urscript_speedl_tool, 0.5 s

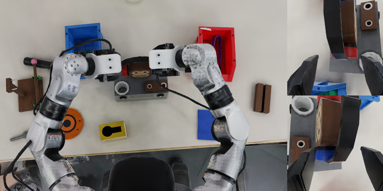R 37 753 302, -60 76 23, -6 -33 94, 56. L -72 753 292, 63 72 30, 8 32 -94, 56. Camera 922, 0 97 26, 100 0 0

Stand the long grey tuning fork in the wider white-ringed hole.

speedl(in_tool([0.002, 0.000, 0.000, 0.00, 0.01, 0.00]), a=5) # right
rq_move(83) # right
speedl(in_tool([0.002, 0.001, 0.001, -0.01, 0.00, 0.00]), a=5) # left
rq_move(81) # left
